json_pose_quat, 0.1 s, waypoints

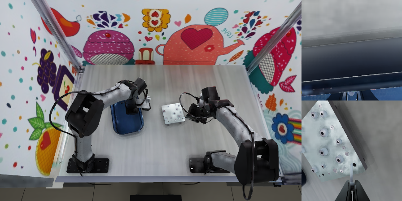R 233 -204 87, 17 43 -89, -33 -82 -46, 6. L 289 94 27, -2 1 -100, -99 -13 1, 13. Camera -90 0 901, 46 -1 -89, 0 -100 1
{"right": {"position": [0.233, -0.204, 0.087], "rotation": [0.233, -0.954, 0.183, -0.046], "gripper": 0.006}, "left": {"position": [0.289, 0.094, 0.027], "rotation": [0.001, 0.753, -0.658, -0.009], "gripper": 0.013}}

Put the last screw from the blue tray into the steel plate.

{"right": {"position": [0.231, -0.205, 0.082], "rotation": [0.226, -0.955, 0.187, -0.034], "gripper": 0.000}, "left": {"position": [0.290, 0.094, 0.025], "rotation": [-0.001, 0.752, -0.659, -0.007]}}
